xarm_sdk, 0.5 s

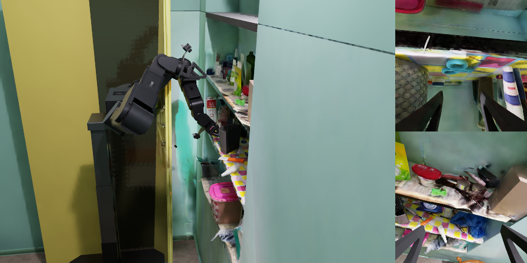R 345 -303 459, 93 0 -37, 10 -96 27, 99. L 507 99 54, 70 10 -71, -14 99 1, 49. Camera 128 -1757 758, 13 93 -34, 99 -14 0
right.set_servo_cartesian([345.5, -302.9, 458.6, 144.2, -62.8, 39.0])
right.set_gripper_position(845)
left.set_servo_cartesian([506.8, 99.0, 53.9, 179.6, 44.7, -172.5])
left.set_gripper_position(416)

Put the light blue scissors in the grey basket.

left.set_servo_cartesian([509.6, 93.2, 25.0, 179.9, 42.3, -175.6])
left.set_gripper_position(420)
